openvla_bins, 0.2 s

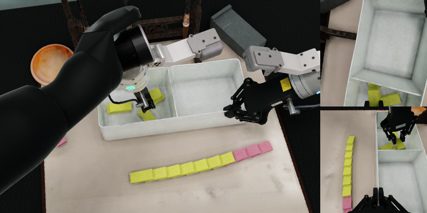R 132 11 814, -76 37 53, -13 -89 44, 2. L -31 -19 855, 10 23 97, 37 89 -25, 19. Camera 804, 0 -44 -90

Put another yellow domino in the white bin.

128 128 128 128 128 128 0 128 130 133 129 127 127 19
